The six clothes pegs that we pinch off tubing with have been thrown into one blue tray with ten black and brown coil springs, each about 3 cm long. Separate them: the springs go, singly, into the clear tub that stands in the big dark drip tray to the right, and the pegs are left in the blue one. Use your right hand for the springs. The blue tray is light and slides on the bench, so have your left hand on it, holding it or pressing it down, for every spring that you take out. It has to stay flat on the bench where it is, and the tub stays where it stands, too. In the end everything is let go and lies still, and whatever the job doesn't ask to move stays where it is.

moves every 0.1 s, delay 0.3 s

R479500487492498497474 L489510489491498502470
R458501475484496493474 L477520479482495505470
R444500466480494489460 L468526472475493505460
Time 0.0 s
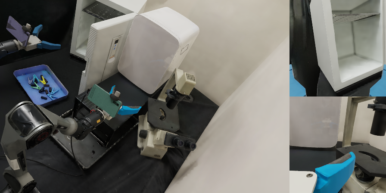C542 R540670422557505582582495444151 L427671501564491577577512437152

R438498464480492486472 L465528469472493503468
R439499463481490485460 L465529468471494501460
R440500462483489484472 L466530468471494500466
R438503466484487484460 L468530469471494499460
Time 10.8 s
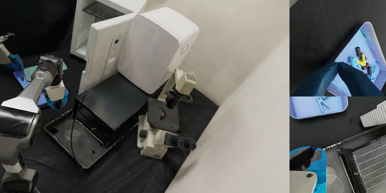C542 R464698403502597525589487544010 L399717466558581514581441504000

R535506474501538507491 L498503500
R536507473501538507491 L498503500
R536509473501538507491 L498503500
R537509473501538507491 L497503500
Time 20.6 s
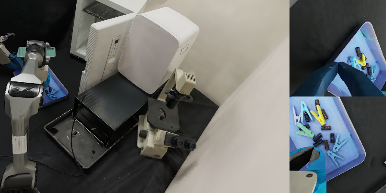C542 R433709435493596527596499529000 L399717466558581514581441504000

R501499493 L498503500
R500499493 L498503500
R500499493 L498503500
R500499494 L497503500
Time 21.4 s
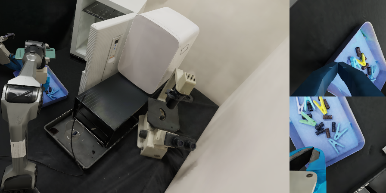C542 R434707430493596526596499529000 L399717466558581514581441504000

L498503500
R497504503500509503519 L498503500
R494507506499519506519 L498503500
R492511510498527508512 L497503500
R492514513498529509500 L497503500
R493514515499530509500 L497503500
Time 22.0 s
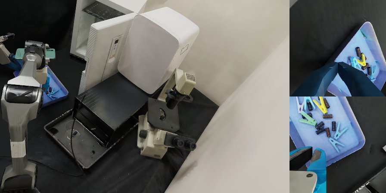C542 R433708430493596525597502522018 L399717466558581514581441504000

R493513515499530508500 L498503500
R492512517499530508500 L498503500
R492511519500529508500 L498503500
R492514517500520506500 L497503500
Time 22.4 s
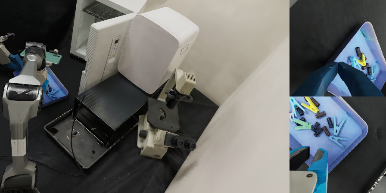C542 R431712432492597524599511488019 L399717466558581514581441504000

R492517516501511503500 L497503500
R494516514501504501500 L498503500
R496514513 L498503500
R497511511 L498503500
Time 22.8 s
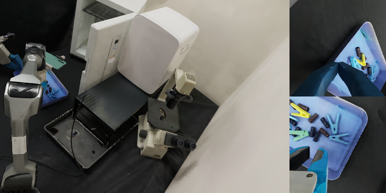C542 R429717435492597524592517464019 L399717466558581514581441504000

R498510510 L497503500
R499513508 L497503500
R500517505 L498503500
R500519504 L498503500
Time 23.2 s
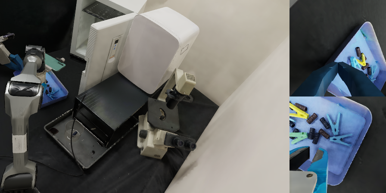C542 R428719437491596525591518464019 L399717466558581514581441504000

R500520503 L498503500
R500513504 L497503500
R500507505 L497503500
R502503510 L498503500
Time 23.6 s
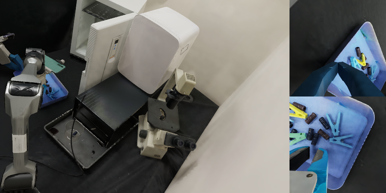C542 R428724436491596525591518464019 L399717466558581514581441504000

R503502514 L498503500
R504501517 L498503500
R505500517 L497503500
R506501513 L498503500
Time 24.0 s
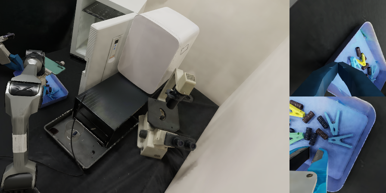C542 R428725437491596525591518463019 L399717466558581514581441504000

R505502508 L498503500
R502505503 L498503500
R500508499 L497503500
R499508500 L497503500
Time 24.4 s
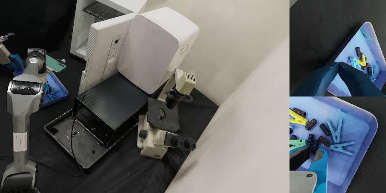C542 R429724441491596526592518464019 L399717466558581514581441504000

R499506501 L497503500
R499504502501500500482 L498503500
R499504502501500500482 L498503500
R500504503501500500489 L498503500
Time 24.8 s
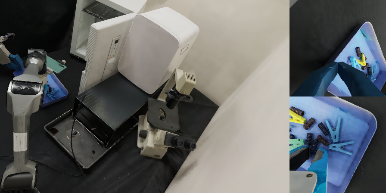C542 R429725440491596525592518464019 L399717466558581514581441504000

R500504502501501500489 L498503500
R500503502501500500489 L497503500
R500488502500499499490 L497503500
R501473501500497498490 L498503500
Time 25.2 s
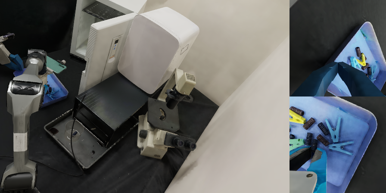C542 R429725440491596526592518464012 L399717466558581514581441504000

R500462489500491495490 L498503500
R498456478501485493490 L498503500
R495457461501478490490 L497503500
R494461450501474488490 L497503500
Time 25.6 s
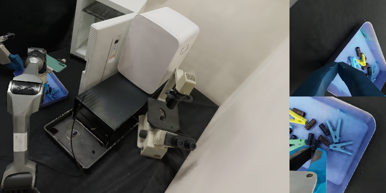C542 R429721440492596525592516466012 L399717466558581514581441504000

R497476462500482490490 L498503500
R500487480499490494490 L498503500
R502494494500497497490 L498503500
R505496498 L497503500
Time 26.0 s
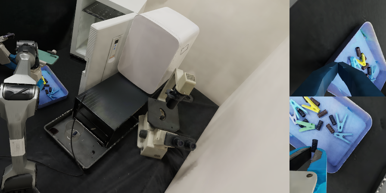C542 R426709427496597525599507490012 L399717466558581514581441504000

R504495499 L497503500
R503495499 L498503500
R502495499 L498503500
R501496499 L498503500
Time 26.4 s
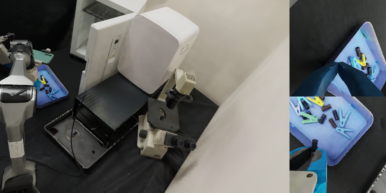C542 R426709426497597524600505492012 L399717466558581514581441504000

R501497500 L498503500
L497503500
L497503500
L497503500
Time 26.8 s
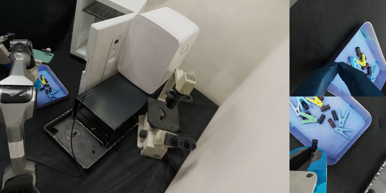C542 R427708425498597525600504492012 L399717466558581514581441504000

L498503500
R520494488500503500490 L498503500
R540490475500506500490 L498503500
R556487465500509500490 L498503500
R560487464500510500490 L498503500
R559489464500510500490 L497503500
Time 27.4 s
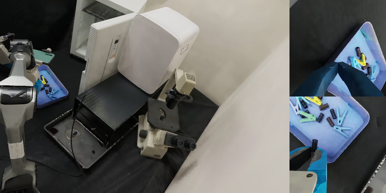C542 R432706421499597524599504490012 L399717466558581514581441504000

R557490464500509500490 L497503500
R556493462500509500490 L497503500
R556496460499509500490 L498503500
R556501457499510500490 L498503500
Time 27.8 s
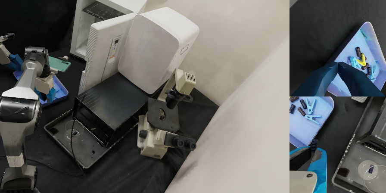C542 R453700409503597525598503479012 L399717466558581514581441504000

R555504456499510500490 L498503500
R552512457498510501490 L497503500
R550517461498509501490 L497503500
R532529476494506503490 L498503500
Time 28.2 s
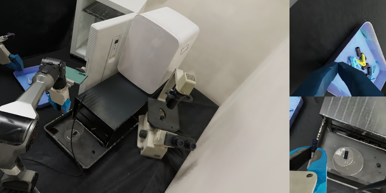C542 R473698395507597524595501468012 L399717466558581514581441504000

R515538489490503505490 L498503500
R504539502492501505490 L498503500
R501537508496500504490 L497503500
R501524508499501502514 L497503500
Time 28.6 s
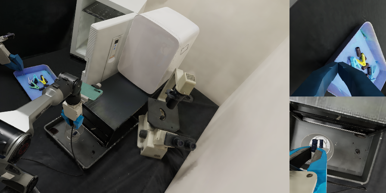C542 R486704384508598518592500460011 L399717466558581514581441504000

R500515505500501501507 L498503500
R499510501 L498503500
R498509500 L498503500
R497508499 L497503500
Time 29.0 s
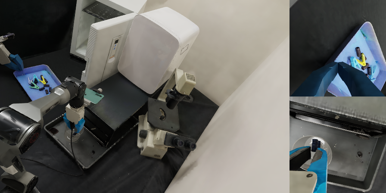C542 R487711386506599515592500461020 L399717466558581514581441504000

R498507499 L497503500
R498507499 L498503500
R499490501501501501500 L498503500
R500473502503501500500 L498503500
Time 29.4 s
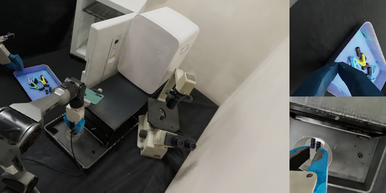C542 R487712386506599515592500461018 L399717466558581514581441504000

R494460506507496497500 L497503500
R488453511511491495500 L497503500
R473464519510480494500 L498503500
R460476526506472493500 L498503500
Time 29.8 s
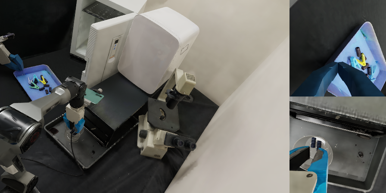C542 R487708387506599516592501460018 L399717466558581514581441504000

R456486529503467492500 L498503500
R460489532503466492500 L497503500
R464494536503465492510 L497503500
R465497539504465491510 L498503500
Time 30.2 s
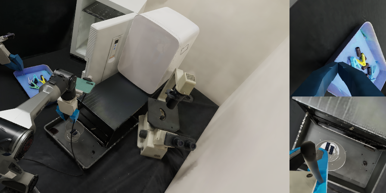C542 R474700393505597525599499486018 L399717466558581514581441504000

R463500544504465492505 L498503500
R461503548504464492500 L498503500
R462505551504464492500 L497503500
R461507552504465493500 L497503500
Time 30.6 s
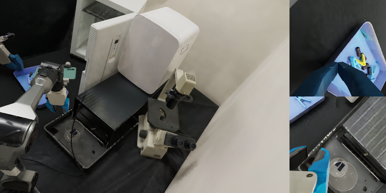C542 R462701404502596528597491524028 L399717466558581514581441504000

R462507552504465493500 L498503500
R463507551504465493500 L498503500
R464507550504464493500 L498503500
R464506550504464494500 L497503500
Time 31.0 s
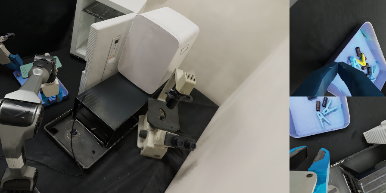C542 R450706419498596529579483559028 L399717466558581514581441504000

R469504542503469495500 L497503500
R474502533503475495500 L497503500
R484499517502485497500 L498503500
R491496507501492498500 L498503500
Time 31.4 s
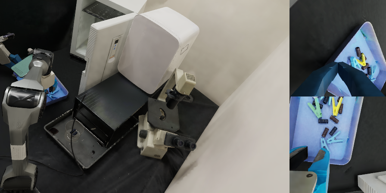C542 R439711435492595530550478584028 L399717466558581514581441504000

R496494502501496499500 L498503500
R497493502 L498503500
R497493502 L497503500
R497493502 L497503500
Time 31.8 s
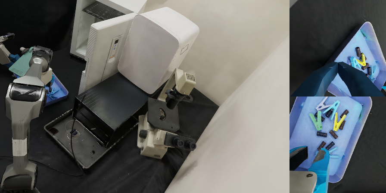C542 R436712439491595529540476589028 L399717466558581514581441504000

R498494502 L497503500
R499496501 L498503500
R500497501 L498503500
R500498500 L498503500
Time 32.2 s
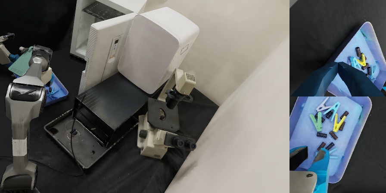C542 R435712439491595530538476589028 L399717466558581514581441504000

L498503500
L498503500
L497503500
R490503508500497500500 L497503500
R479507515499494500500 L497503500
R471511520499492499500 L498503500
R468516519498491499500 L498503500
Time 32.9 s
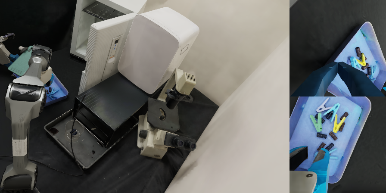C542 R435711440491595530537475589028 L399717466558581514581441504000

R474520513498494499500 L498503500
R483522508498497500500 L497503500
R492520504 L497503500
R497517503 L498503500
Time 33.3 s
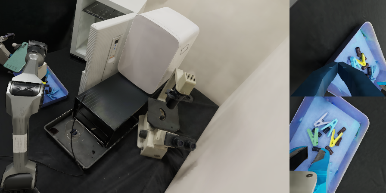C542 R425714447489595529529475592028 L399717466558581514581441504000

R498514504 L498503500
R499514504 L498503500
R500518501 L497503500
R501521499 L497503500
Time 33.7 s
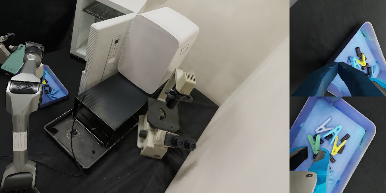C542 R423718447489595528527476593028 L399717466558581514581441504000

R502524498 L498503500
R502524497 L498503500
R502519497 L498503500
R501514498 L497503500
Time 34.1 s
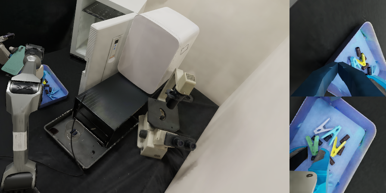C542 R423722447488595529527475593028 L399717466558581514581441504000

R501509500 L497503500
R501508499 L498503500
R501508499499501500473 L498503500
R501508499499501500473 L498503500
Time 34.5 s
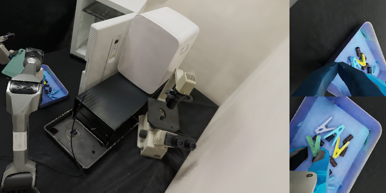C542 R423724447488595529527475593028 L399717466558581514581441504000

R501507499499501500482 L497503500
R501507498499501500482 L497503500
R501506497498500500482 L498503500
R500494497498499499490 L498503500
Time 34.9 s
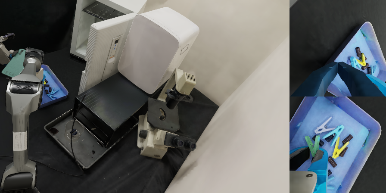C542 R423724448488595529527475593019 L399717466558581514581441504000

R500482497498498499490 L498503500
R500472498499497499490 L497503500
R500461501501497499490 L497503500
R499466504502497499490 L498503500
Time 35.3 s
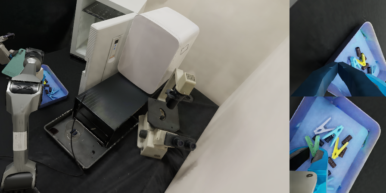C542 R423724447488595528527476593019 L399717466558581514581441504000

R499475505503498499490 L498503500
R501482504 L498503500
R502486503 L497503500
R501486503 L497503500
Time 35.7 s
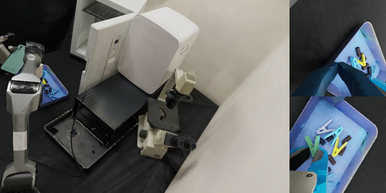C542 R422718447488596526525478594019 L399717466558581514581441504000

R501486503 L498503500
R501487504 L498503500
R500488504 L498503500
R500492503 L497503500
R500496501 L497503500
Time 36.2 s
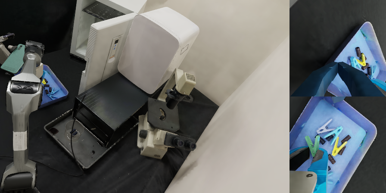C542 R423717447489596526525477594019 L399717466558581514581441504000

L498503500
L498503500
L498503500
R512501487 L497503500
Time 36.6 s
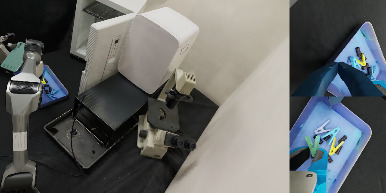C542 R423715447489595528524475594019 L399717466558581514581441504000

R525502475 L497503500
R533503466 L497503500
R538504466 L498503500
R534510471 L498503500
R527517476 L498503500
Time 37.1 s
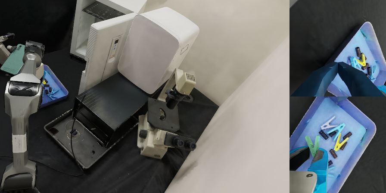C542 R428714440489596527522476594019 L399717466558581514581441504000

R515525487 L498503500
R507530495 L497503500
R502526501 L497503500
R501522502 L498503500
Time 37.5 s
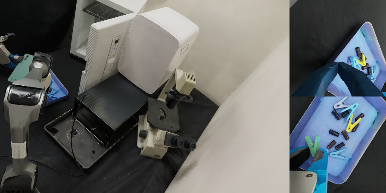C542 R438718430489596527522475594019 L399717466558581514581441504000

R502517501499502501514 L498503500
R502514499498502501509 L498503500
R502512498498502501506 L497503500
R502510499498502501500 L497503500
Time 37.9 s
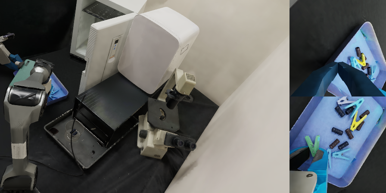C542 R438722431489595529522473594021 L399717466558581514581441504000

R503510499498502501500 L497503500
R502510499 L498503500
R502491500 L498503500
R502473500 L498503500
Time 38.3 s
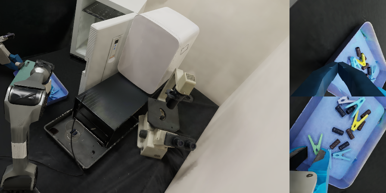C542 R438723431489595529522474594028 L399717466558581514581441504000

R501469505501492497500 L497503500
R500470510504483493500 L497503500
R499478515506474490493 L498503500
R498484517507468488493 L498503500
